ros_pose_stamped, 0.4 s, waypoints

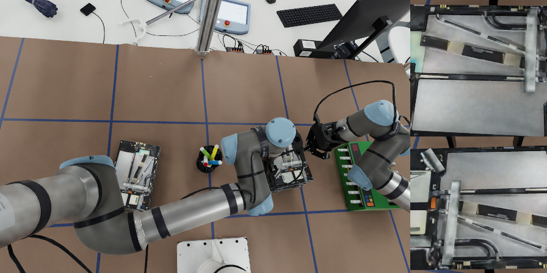R 421 -357 148, -4 25 -97, 99 16 0, 0. L 392 -187 131, 4 -24 -97, -99 -16 0, 88. Camera 149 195 980, 36 -18 -92, -7 -98 17
right_pose: {position: {x: 0.4209, y: -0.3566, z: 0.1477}, orientation: {x: -0.644, y: -0.755, z: -0.081, w: 0.096}}
right_gripper: {position: 0.0000}
left_pose: {position: {x: 0.3925, y: -0.1866, z: 0.1312}, orientation: {x: 0.757, y: -0.641, z: 0.092, w: 0.080}}
left_gripper: {position: 0.0876}

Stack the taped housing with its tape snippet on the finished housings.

right_pose: {position: {x: 0.4198, y: -0.3397, z: 0.1735}, orientation: {x: -0.644, y: -0.754, z: -0.084, w: 0.099}}
right_gripper: {position: 0.0003}
left_pose: {position: {x: 0.3910, y: -0.1756, z: 0.1587}, orientation: {x: 0.752, y: -0.646, z: 0.096, w: 0.086}}
